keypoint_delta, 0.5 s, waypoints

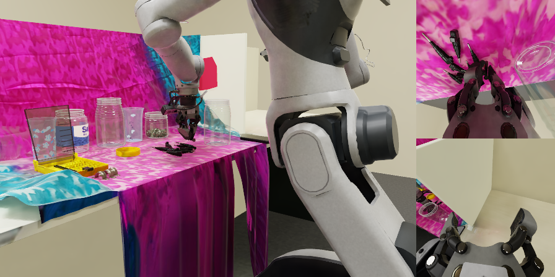R 237 -66 1646, -93 28 23, 25 3 97, 121. L -67 231 1254, 1 100 0, 81 -1 59, 6. Camera 274, 0 19 98, 100 0 0

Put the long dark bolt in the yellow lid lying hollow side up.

L406480451495500485497500513
